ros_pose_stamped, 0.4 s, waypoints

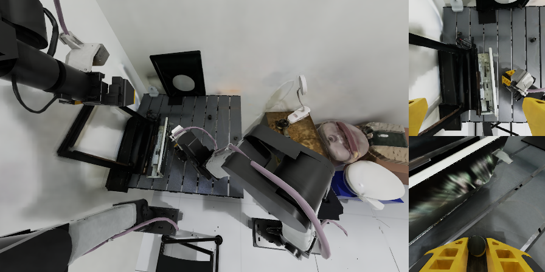R 292 164 20, 54 64 -56, 76 -64 0, 16. L 276 282 317, 46 1 -89, 1 -100 -1, 94. Camera 43 -2 580, 46 10 -88, 10 -99 -7
right_pose: {position: {x: 0.2923, y: 0.1644, z: 0.0198}, orientation: {x: -0.799, y: -0.372, z: -0.428, w: 0.198}}
right_gripper: {position: 0.0158}
left_pose: {position: {x: 0.2759, y: 0.2816, z: 0.3175}, orientation: {x: -0.972, y: -0.006, z: -0.235, w: 0.006}}
left_gripper: {position: 0.0940}

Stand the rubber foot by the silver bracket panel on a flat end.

right_pose: {position: {x: 0.2924, y: 0.1645, z: 0.0198}, orientation: {x: -0.799, y: -0.372, z: -0.428, w: 0.198}}
right_gripper: {position: 0.0130}
left_pose: {position: {x: 0.2760, y: 0.2816, z: 0.3176}, orientation: {x: -0.972, y: -0.006, z: -0.235, w: 0.006}}
